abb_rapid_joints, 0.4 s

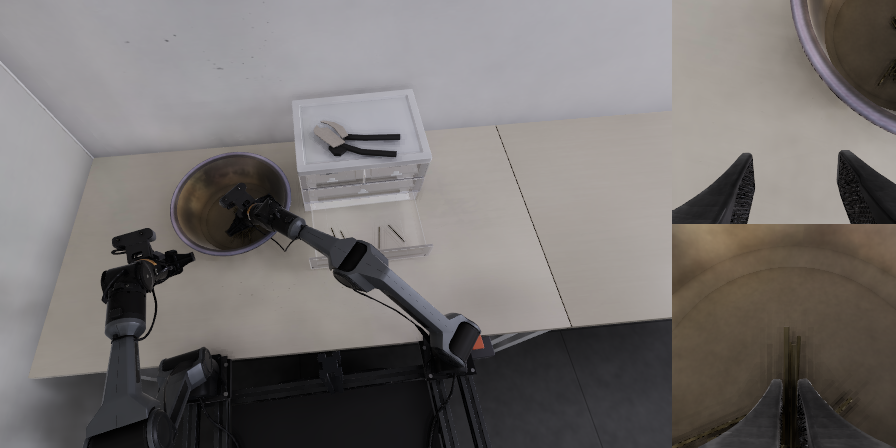R joints 59 155 -141 -3 37 8, 432 220 42, 45 50 -74, 71 -70 -4, 8. L joints 9 55 -41 2 50 -4, 227 353 199, 49 15 -86, 26 -96 -2, 45. Camera -115 -32 988, 46 -2 -89, -9 -100 -2
T_ROB_R: MoveAbsJ [58.8,155.4,-140.8,-3.1,37.0,8.2], vmax, fine, tool0;
T_ROB_R: g_MoveTo 7.5;
T_ROB_L: MoveAbsJ [8.8,54.8,-40.5,2.4,49.8,-4.1], vmax, fine, tool0;
T_ROB_L: g_MoveTo 45.4;

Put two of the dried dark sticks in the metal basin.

T_ROB_R: MoveAbsJ [58.9,154.1,-139.8,-3.6,37.4,9.1], vmax, fine, tool0;
T_ROB_R: g_MoveTo 28.3;
T_ROB_L: g_MoveTo 46.3;
